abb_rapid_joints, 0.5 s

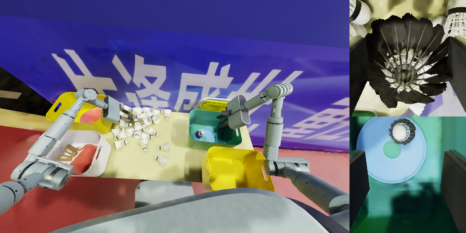R joints 134 -66 -83 -108 43 125 -61, 454 -375 258, 17 24 -96, 95 -29 10, 51. L joints -139 -86 120 -67 -43 77 -115, 669 190 109, 7 -49 -87, 100 6 5, 54. Base. Head -11 58. Camera 170 -13 850, 51 -15 -85, -18 -98 6
T_ROB_R: MoveAbsJ [134.4,-65.5,-82.9,-108.1,43.1,125.0,-61.3], vmax, fine, tool0;
T_ROB_R: g_MoveTo 50.6;
T_ROB_L: MoveAbsJ [-138.9,-86.0,119.5,-66.8,-43.3,77.2,-115.4], vmax, fine, tool0;
T_ROB_L: g_MoveTo 54.1;
Set_base [0.0,0.0,0.0];
Set_head [-11.0,58.0];

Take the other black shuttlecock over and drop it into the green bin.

T_ROB_R: g_MoveTo 50.2;
T_ROB_L: MoveAbsJ [-138.7,-86.9,124.6,-82.4,-39.2,85.0,-124.1], vmax, fine, tool0;
T_ROB_L: g_MoveTo 53.5;
Set_head [-11.0,57.9];
